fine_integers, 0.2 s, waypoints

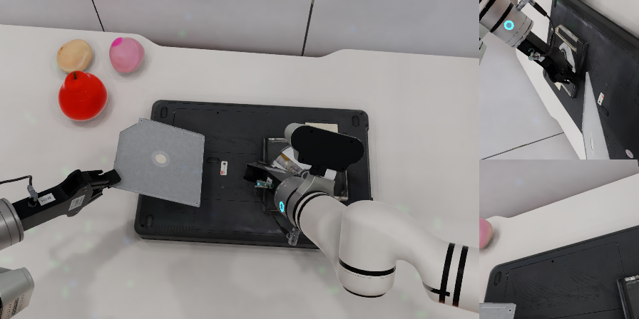R 424 4 55, 58 32 -75, 2 -92 -38, 0. L 347 207 162, 61 -66 -43, -18 41 -89, 2. Camera 109 16 782, 41 3 -91, 7 -100 0
42399,380,5467,-26285,1344,-8431,0,34733,20677,16238,-6899,22217,-13293,156

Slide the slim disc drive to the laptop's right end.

42503,-1439,5384,-26358,1407,-8474,0,35084,18448,14869,-7546,22344,-13643,0
